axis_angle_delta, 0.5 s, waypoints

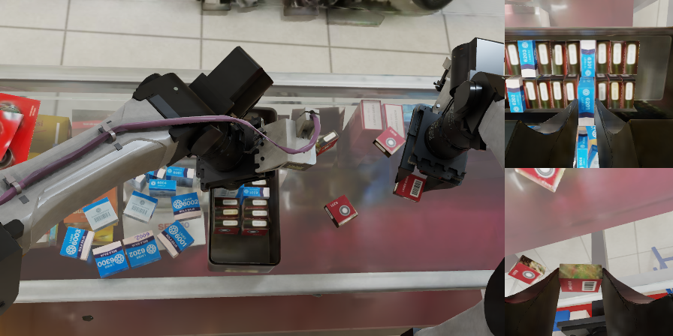R 289 -356 70, 13 -2 -99, -35 -94 -2, 39. L 279 -76 91, -4 -53 -85, -100 3 2, 15. Camera -4 12 853, 36 -14 -92, -5 -99 13

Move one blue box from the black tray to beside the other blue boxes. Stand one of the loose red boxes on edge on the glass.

right position: 0.9 -2.9 -0.8; rotation: -0.46 -0.88 -0.13 35.6; gripper: 0.0
left position: 0.5 6.6 7.0; rotation: -0.48 -0.19 0.86 2.8; gripper: 0.0
